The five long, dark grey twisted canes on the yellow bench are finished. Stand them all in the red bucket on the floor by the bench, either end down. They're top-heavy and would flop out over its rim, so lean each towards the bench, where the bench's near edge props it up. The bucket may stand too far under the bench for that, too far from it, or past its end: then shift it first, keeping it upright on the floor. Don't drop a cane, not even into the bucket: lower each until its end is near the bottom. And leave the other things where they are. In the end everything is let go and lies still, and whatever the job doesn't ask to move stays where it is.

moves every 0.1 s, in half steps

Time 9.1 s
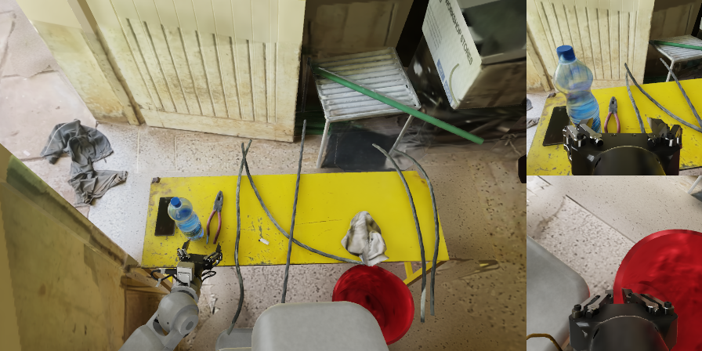C562 R569905307479586547576484563013e614763235 L452786351507559581599501490089e392749219

R417490552503474503490
R417492550502474502490
R412492539504472501490
R410490527505470503490
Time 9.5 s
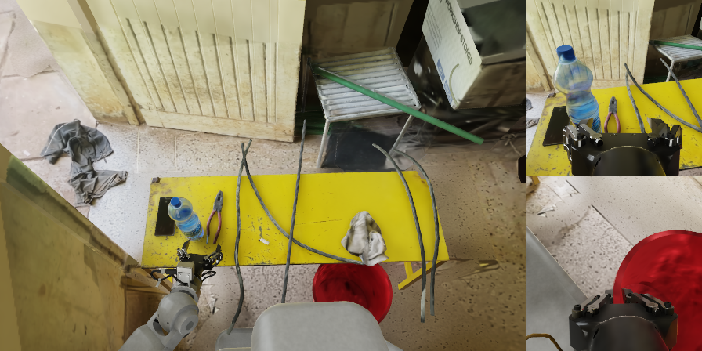C562 R552905313469585542561484577014e611767243 L452786351507559581599501490089e392749219

R410492511503470503490
R413492502502470502490
R409492495502470502490
R405490494501470504490
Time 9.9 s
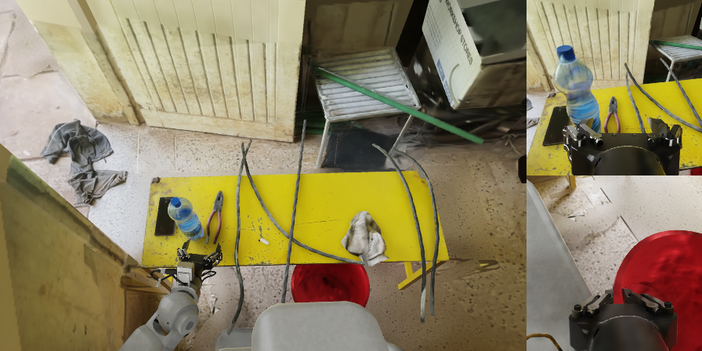C562 R536905311461586534543484589013e607769249 L452786351507559581599501490089e392749219

R404490492501470504490
R406490491502470502490
R407490487502472502490
R407490485501472504490
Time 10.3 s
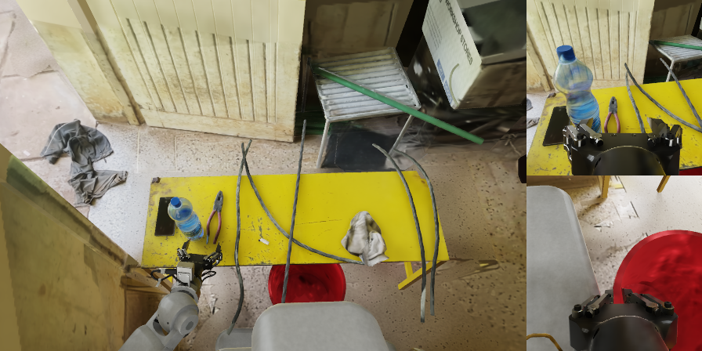C562 R519905307455586526524484596014e602772254 L452786351507559581599501490089e392749219

R423498484501478504490
R439504484501484504490
R460510484500490502490
R468510484500492502490
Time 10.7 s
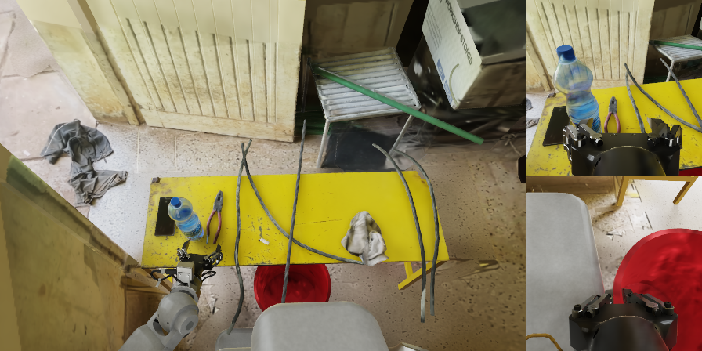C562 R510907305453585522515483597013e597774257 L452786351507559581599501490089e392749219

R477504487498494502490
R485500489
R492500490
R492500490
R492500490
R492500490
R492500490
R492500490
R485494489
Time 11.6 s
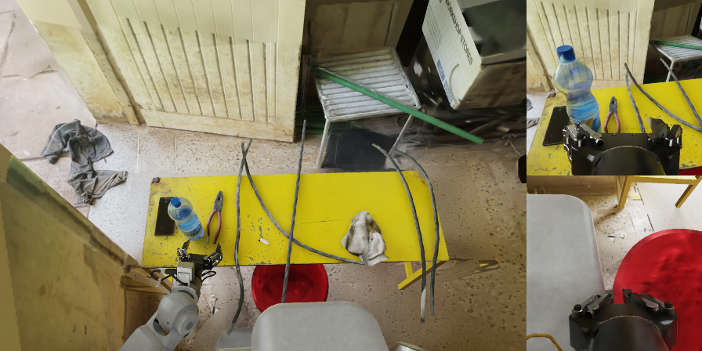C562 R509907305452585522514483598013e596775258 L452786351507559581599501490089e392749219

R479488490498496502490
R467486491498494502490
R458484493498492502490
R450490496501492504490
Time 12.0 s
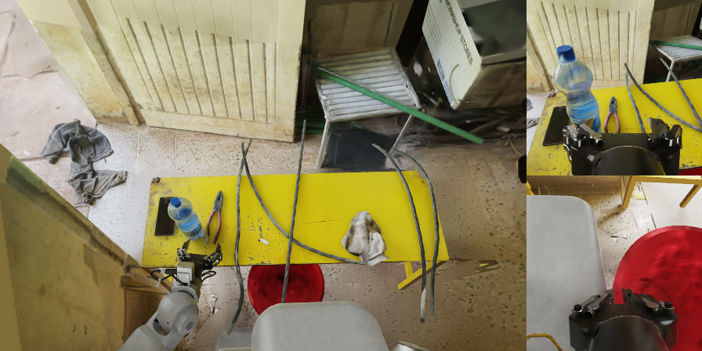C562 R506907304453586520511484598013e595775259 L452786351507559581599501490089e392749219

R450496496501492506490
R465500497501494504490
R476504501
R484502499
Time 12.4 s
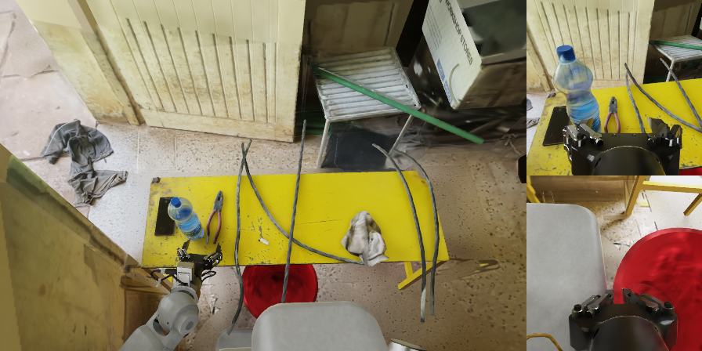C562 R500907304450585519508483598013e591776260 L452786351507559581599501490089e392749219

R491500498
hold
hold
R500500498500498500525 L519514512495500497490
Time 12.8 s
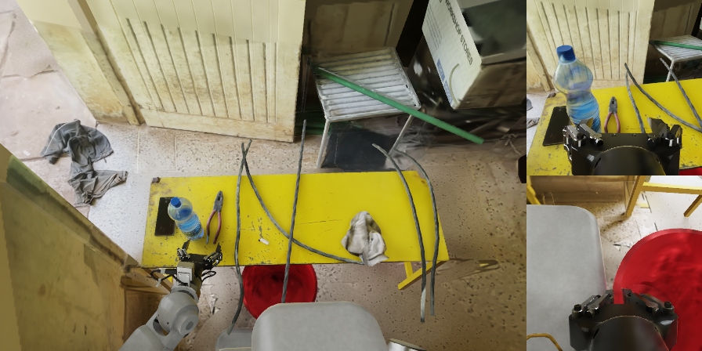C562 R500907304450585519508483598015e591776260 L452786351507559580600501490087e393750221

R500500498500498500525 L538528525491502494490
R515486495498500500520 L565544545486502491474e526558593
R531472493500500500505 L580556557481502490479e523552626
R565446490502496502500 L589558565479504490471
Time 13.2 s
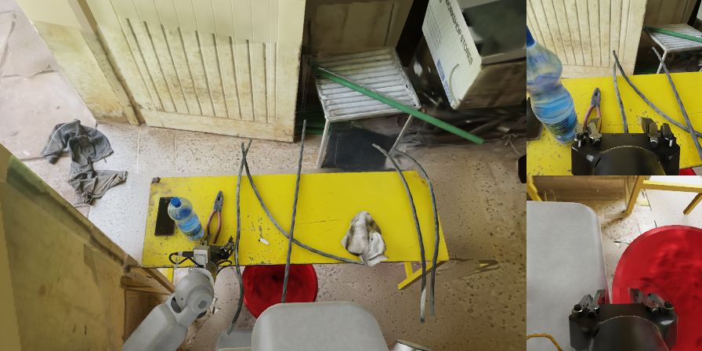C562 R506904303451585518507483598036e598773259 L466796359513568572599493489059e398760238

R581422489507492503500 L590560567478504492481
R585408504515482503500 L590556569476504495489e531510653
R568398514522472506500 L588552569475506497500e535496654
R565400525528468504500 L589546571475506499500
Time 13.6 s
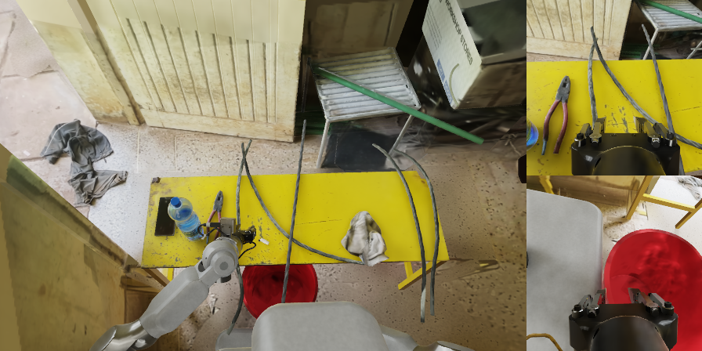C562 R524886304447582521493471595036e619759258 L485808372519580558598485488045e407763268

R563404527529466504500 L589546571474506502500
R559408526529464504507 L592542566472506502500e561456653
R562412530529466502507 L588536567472506504500e567438649
R560414530529466502506 L583528564474506503500
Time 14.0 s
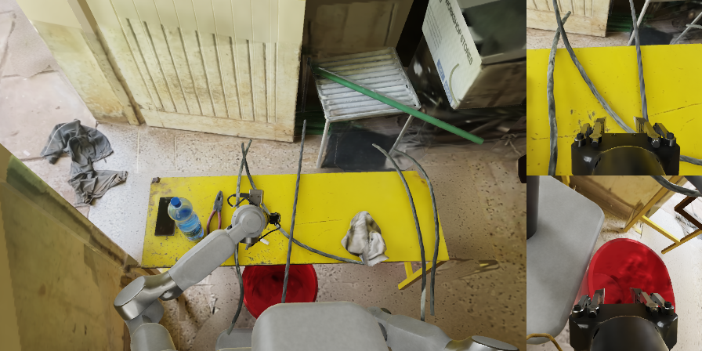C562 R538868310439576524470451582042e632742259 L506816383522590538597482486045e420755297

R558416531529466504500 L580526559474504503500
R558418531529466502500 L565520545480502502500e568424596
R560420532529466502500 L547514537486502503500e555428574
R557418535529466502500 L524510528491500504500
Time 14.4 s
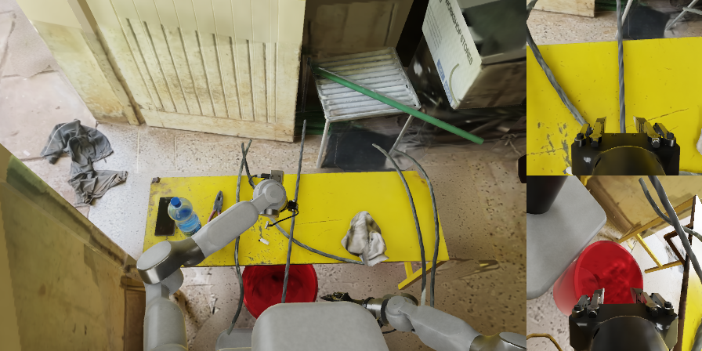C562 R551851316432569523453434559043e640728259 L520820391523594525597480487045e433743315

R561422536529466502500 L516506519495500503500
R560420534529466502500 L508506509
R565424537529468500500 L500502502e496462521
R554436531525474501500 L498500500e490454522
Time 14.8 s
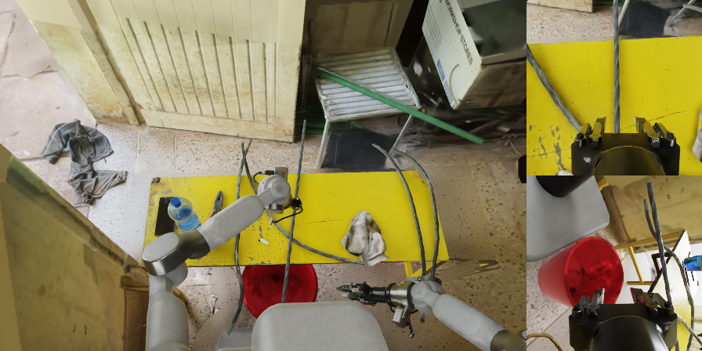C562 R563835322425564519443424531043e644717258 L522821392523595522597480487045e436738318

R542448526520480500500 L491498506
R530466514512486499500
R521474514508490500500 Le497468515
R509488506504494501500 Le497466515
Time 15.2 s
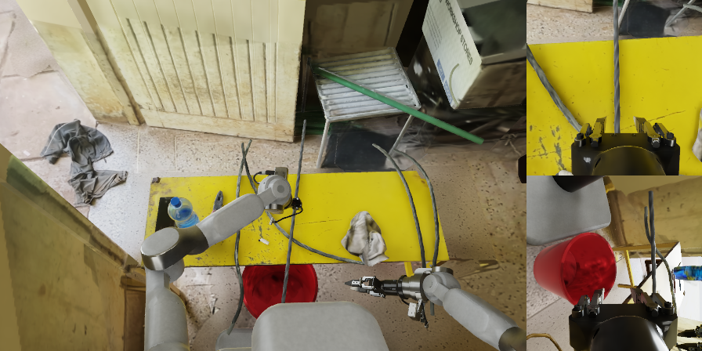C562 R568829325423562517441421518043e644713258 L522821392523595523597480487045e436734320

R505494505 L491498506
hold
hold
hold
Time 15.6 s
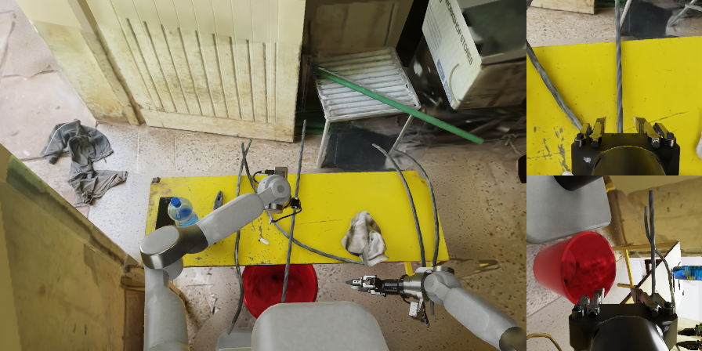C562 R568829325423562517441421518043e644713258 L522821392522595523597481487045e435732321

hold
hold
hold
hold
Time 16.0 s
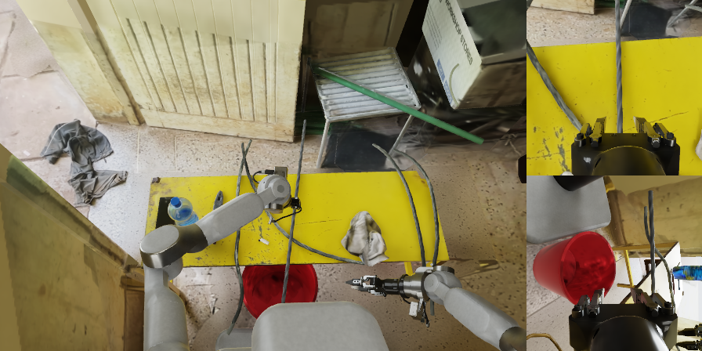C562 R568828325423562517441421518043e645713258 L522821392522595523597481487045e436732321

hold
L506522507
L511546512
L511566512496500501500
L511574512e547498510
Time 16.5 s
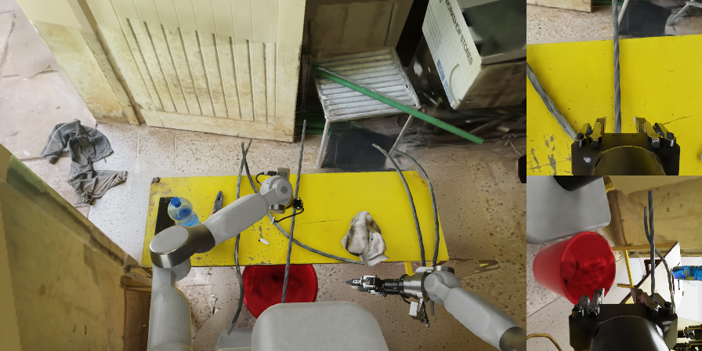C562 R568828325423562517441421518043e645713258 L525829395524595522597479487045e441734322

L502548510e530484514
L492530510
L501526512
L504526507
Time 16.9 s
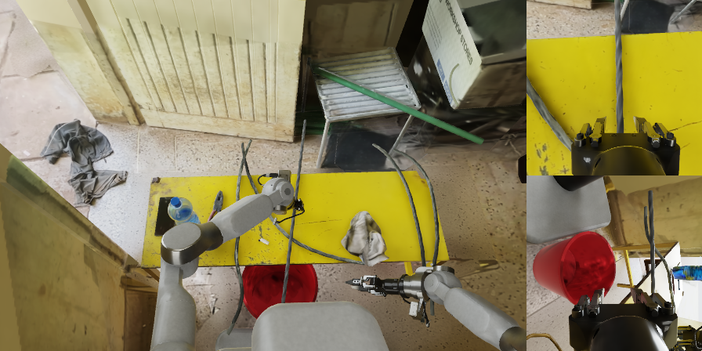C562 R568828325423562517441421518043e645713258 L526836397523595522597480487045e446732323

L500522502
L498512500500500502460e508488507
L500506498500502500460e504486507
L498500502500502502468
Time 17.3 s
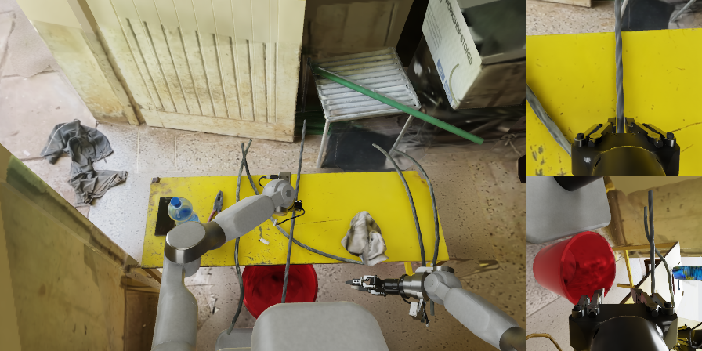C562 R568828325423562517441421518043e645713258 L526838397523595522597480487012e448732324

L498500500500500502487
L498500500500500500490
L498500500500500500490
L500500500500500500490
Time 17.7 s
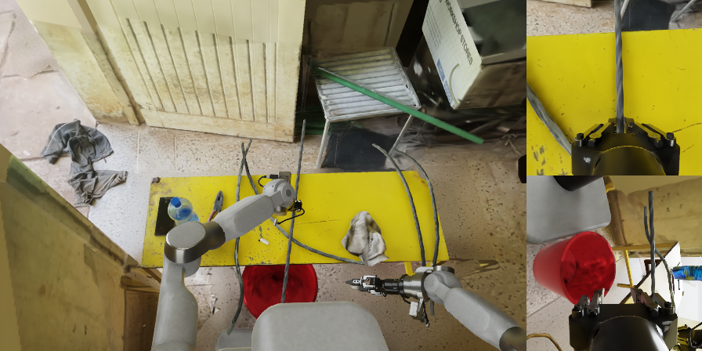C562 R568828325423562517441421518043e645713258 L526838397523595522597480487012e447731324

L500480500
L500460500502500500490
L503436495508500498490
L505426485514498497490
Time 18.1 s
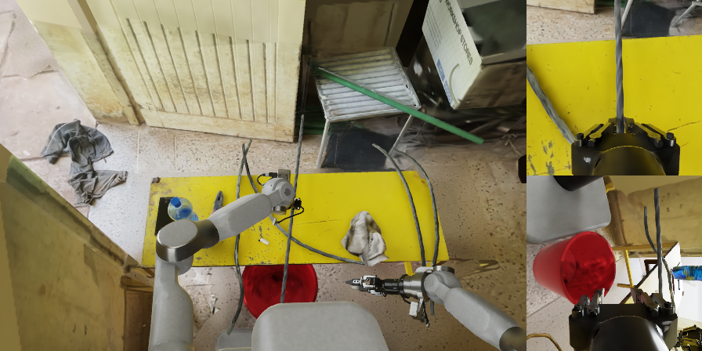C562 R568828325423562517441421518043e645713258 L524830396521594526597482488012e442728324

L510436479511500496490
L511452477509500496490e464472502
L508472488505500497490e482478504
L503490495
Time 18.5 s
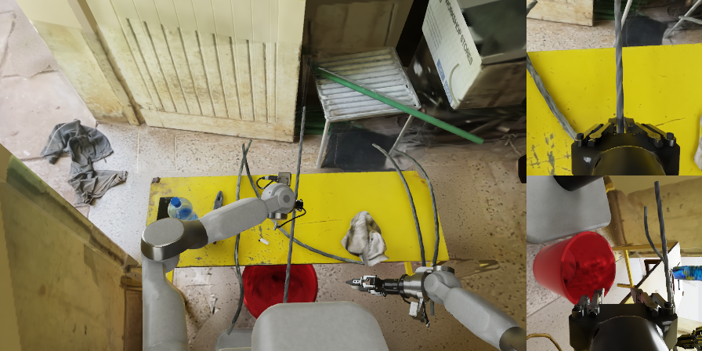C562 R568828325423562517441421518043e645713258 L525822393523592531597480487012e435724324

hold
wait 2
L500486492510500498490
L501474484520500496490
L504458462532504495490
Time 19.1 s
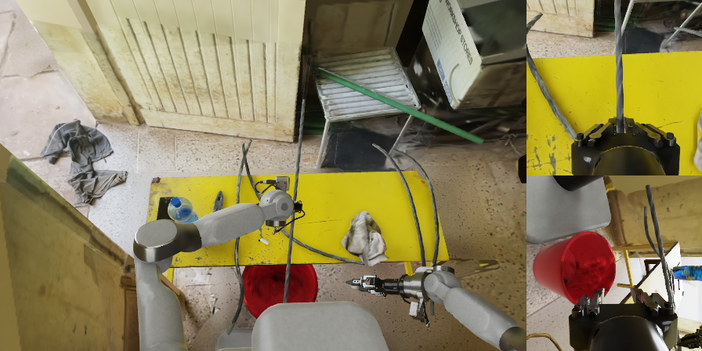C562 R568828325423562517441421518043e645713258 L524817393524588542597480485012e430724323

L508446449541506493490
L511444434543508491490
L510444432543506491490
L509446435545506490490e460532466
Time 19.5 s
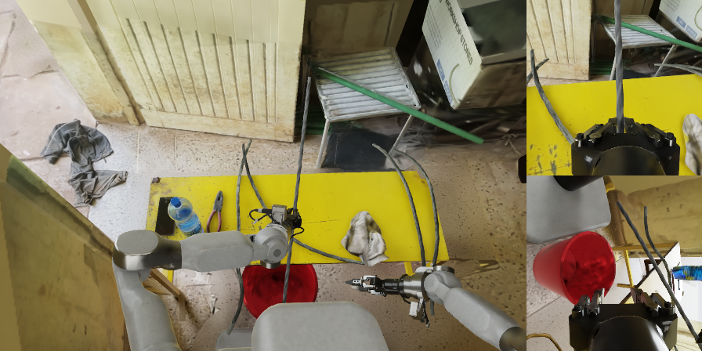C562 R568828325423562517441421518043e645713258 L525804385530566569595482476012e419725317

L511448438545506490490e471538467
L506460441541504491490
L505464446539506492490
L497476446536504494490
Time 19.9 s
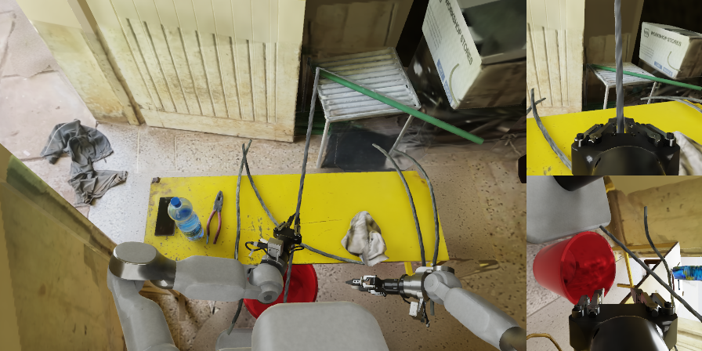C562 R568828325423562517441421518043e645713258 L525793375535538585594486468012e415732312

L493486446534504495490
L488504435530504496490e490554461
L478520427528504498490e482566445
L468550419520502500490
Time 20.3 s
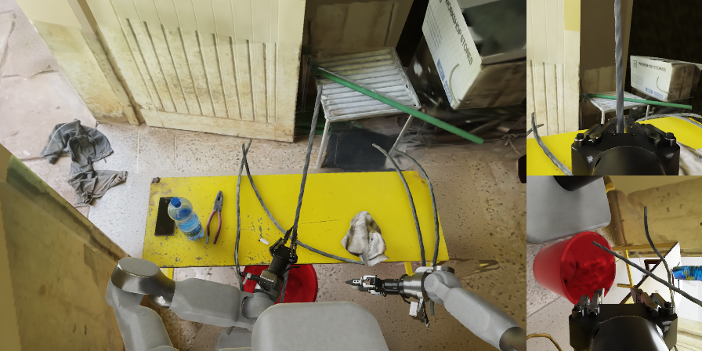C562 R568828325423562517441421518043e645713258 L523792363539515591592492462012e413742304

L460568419516502501490
L462590416515502501490e480580404
L460612419513500501490e483592383
L459630433
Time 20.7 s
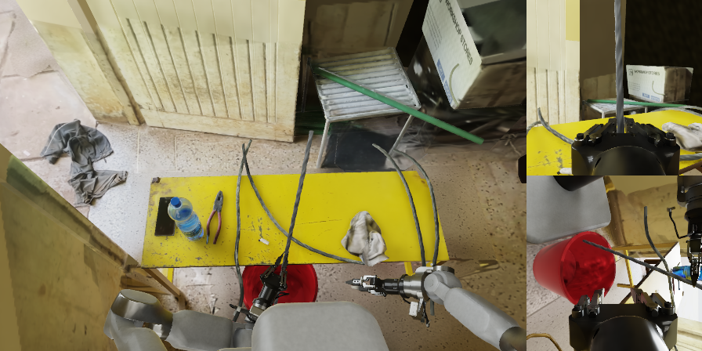C562 R568828325423562517441421518043e645713258 L516810347540505591591495460012e410757287

L466630448496498501490
L478616464494498501490e515552425
L484612471492498502490e515552419
L478602484490494500490
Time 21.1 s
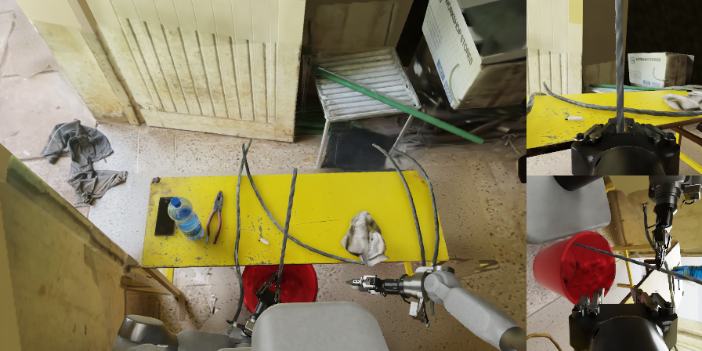C562 R568828325423562517441421518043e645713258 L511833340540509591592494461012e414767274

L482592494490494502490
L487580499492494502490e528530459
L489574498492496502490e524532442
L482570500492494502490
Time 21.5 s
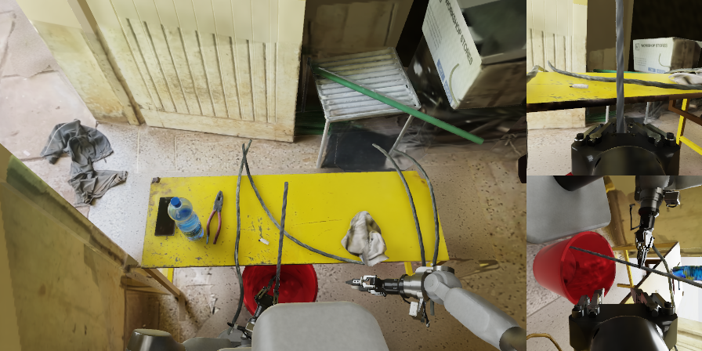C562 R568828325423562517441421518043e645713258 L510849339537515592593492464012e420773265

L480564504494492501490
L487548505498494498490e529530416
L484536503500494498490e529526416
L480522502498494500490
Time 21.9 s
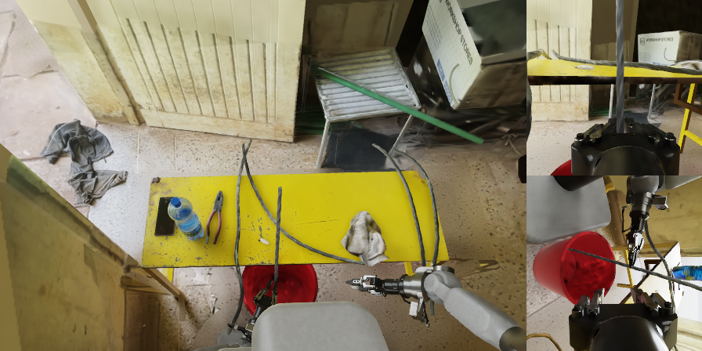C562 R568828325423562517441421518043e645713258 L508858340535516592594491466012e425777253

L488508501
hold
hold
hold
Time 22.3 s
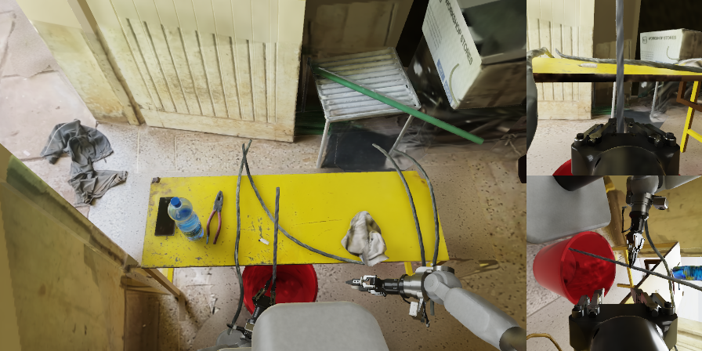C562 R568828325423562517441421518043e644714258 L507858340534517593594492467012e425778252

R482498520505494495500 L502498500500500498521
R464494540512488489500 L502498500500500500521
R431482570519480486500 L492496479500498500518
R419482583523476481500 L483494457500500500505e485496450
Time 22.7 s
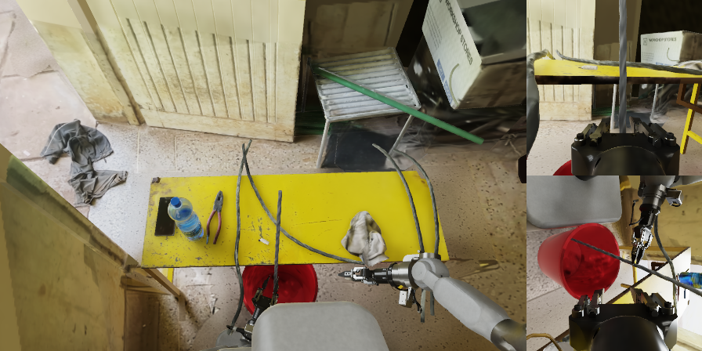C562 R561828335429569515431428504043e643718262 L506857338534516593594491467031e423776250

R409476593525474482500 L498470433494510501500e448478439
R413480590525474482500 L508446423489516504500
R413482592525474482500e464536579 L537414441487526505500
R416484594525474482500e458526591 L557402459483532506500
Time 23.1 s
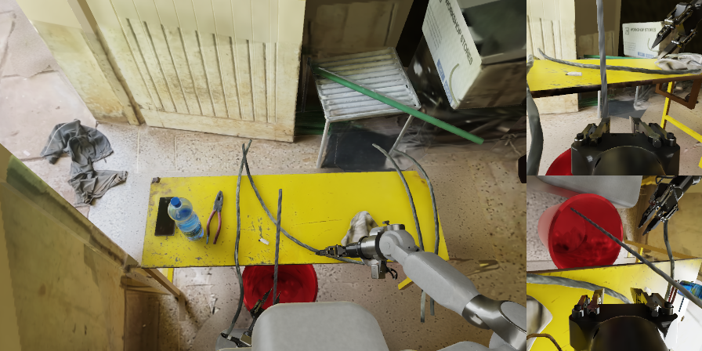C562 R543825354437576515423440477043e636728276 L509847324546527585589493454031e408768243

R424490594524474480500 L554392476481536506505e414436516
R426494595524474480500 L546388484479536508505e419430523
R420498587524476480500 L478412492477526517509
R414498576524476479500e433494598 L424432498478520521506
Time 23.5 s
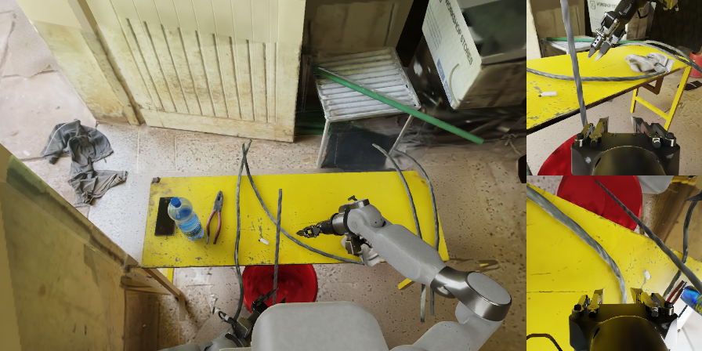C562 R527824372446582518422459453043e624733293 L510831320559547566577492437039e390752247

R412506549523478475500e438482591 L384458500478514529507
R418512538527482472500 L374464504478512533500
R441524513522486477500 L378460505476512534500
R461530500517490482500e465492536 L381456507475514536500
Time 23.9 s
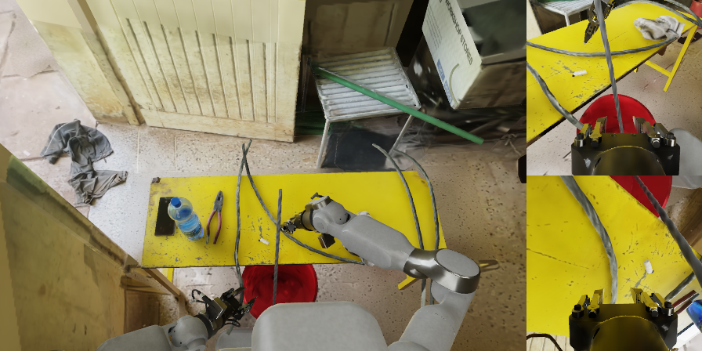C562 R514827379459587528423483439043e612732307 L484825318550572548572497430043e376728249

R488528501512496487500e480480531 L400458511482512528500
R491520498508496490500 L415466514489506523500
R498510498505498495500 L440482507490504519500
R493504495 L460486506494504511500
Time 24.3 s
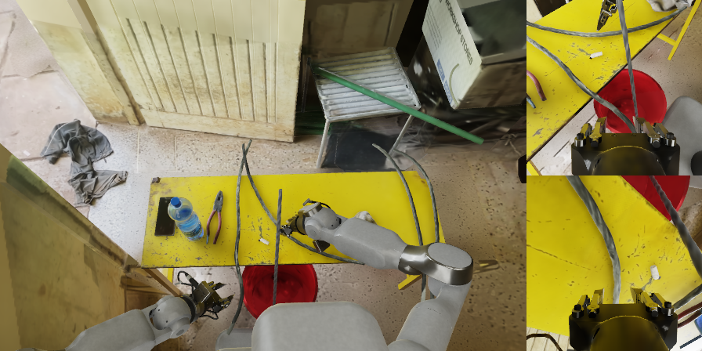C562 R513830380463587532423491437043e610730310 L468820319540584538568501427044e372714248

R495502497e495480513 L483492506
R497502497e495480515 L493498504
hold
R497502497
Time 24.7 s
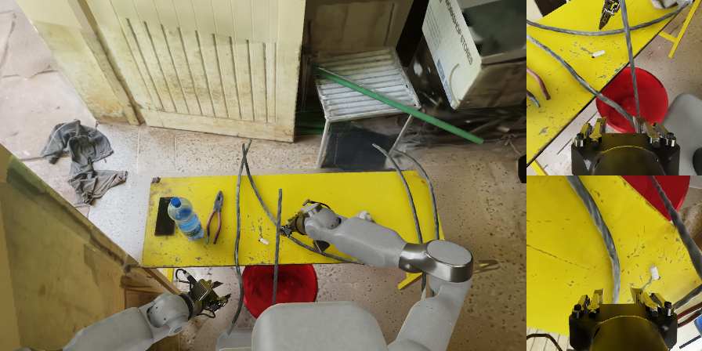C562 R513830380463588532423491437043e610728311 L467820320539584537567502426044e371713248

R497502497
hold
hold
hold
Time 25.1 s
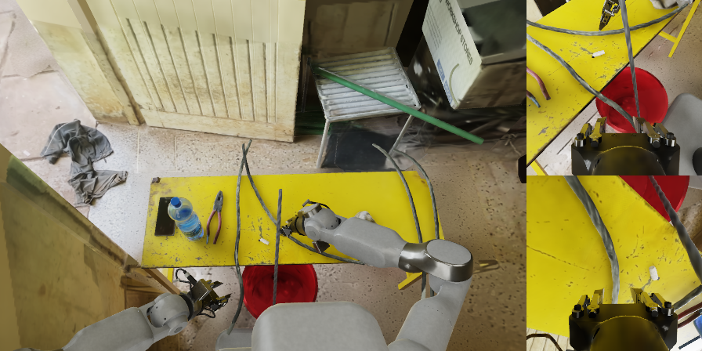C562 R512831379463588532423491437043e610728312 L467820320539584537567502426044e371713248

hold
hold
R497504503
R495510505
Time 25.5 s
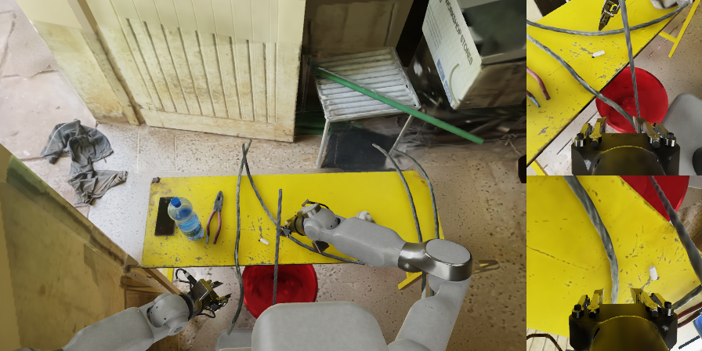C562 R512831380463587532423491437043e609728312 L467820320539584537567502426044e371713248

R495514505
R499516504498502498500e485484517
R498512502e486478521
R500508508
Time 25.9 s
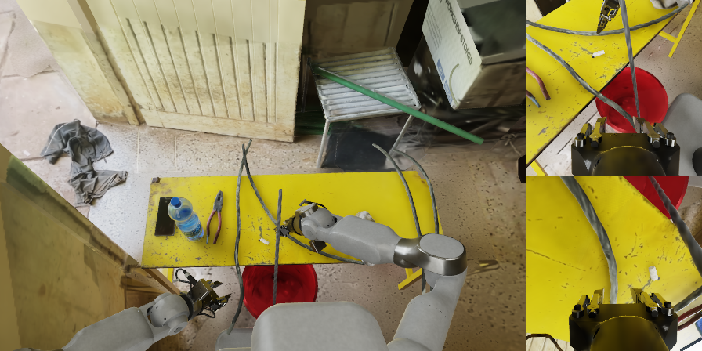C562 R510833380464588531423490437043e606726315 L467820320539584537567502426044e371713248

R499512506
R497514505
R497516505e488492513
R499516504e486488513
